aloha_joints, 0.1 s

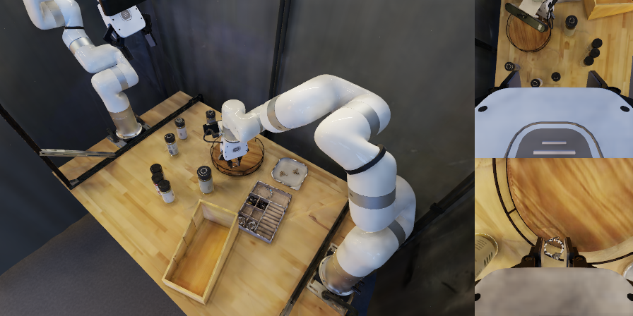R joints 167 -25 -180 68 -2 42 18, 120 -17 74, -1 1 -100, 88 -48 -1, 26. L joints -8 -56 5 56 9 85 -4, 39 278 488, 6 -41 -91, -100 -7 -3, 89. Camera -386 -436 895, 50 40 -77, 62 -79 0
[-0.139, -0.974, 0.095, 0.974, 0.161, 1.489, -0.078, 1.00, 2.908, -0.430, -3.141, 1.183, -0.041, 0.732, 0.313, 0.29]

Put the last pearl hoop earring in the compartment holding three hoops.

[-0.139, -0.974, 0.095, 0.974, 0.161, 1.489, -0.078, 1.00, 2.997, -0.257, -3.178, 0.926, -0.046, 0.653, 0.653, 0.22]
